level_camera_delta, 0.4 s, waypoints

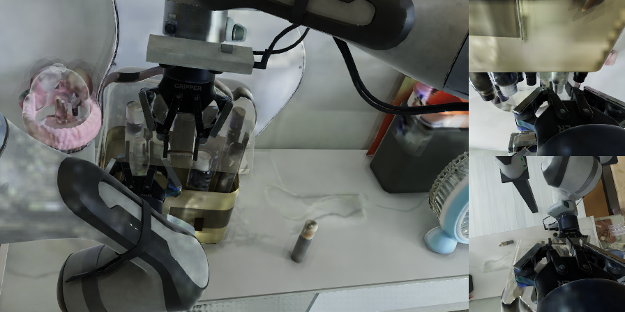R 10 484 536, 3 93 -38, -100 1 -6, 41. L -58 556 606, -14 -18 97, -99 5 -14, 37. Camera 751, 13 66 74, 98 -19 0

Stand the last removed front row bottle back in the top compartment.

R502500501500499501459 L503496474500500500499
